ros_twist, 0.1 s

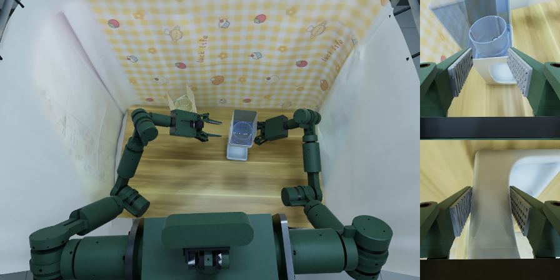R 506 -198 70, 9 67 -74, -99 13 0, 43. L 463 -46 270, 10 -78 -62, -97 6 -24, 44. Camera 30 -4 1302, 35 -1 -94, -3 -100 0

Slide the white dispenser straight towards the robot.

right_twist: {linear: {x: -0.015, y: -0.003, z: 0.000}, angular: {x: 0.00, y: 0.00, z: 0.08}}
right_gripper: {position: 0.038}
left_twist: {linear: {x: 0.004, y: -0.016, z: -0.012}, angular: {x: 0.00, y: 0.00, z: 0.00}}
left_gripper: {position: 0.045}
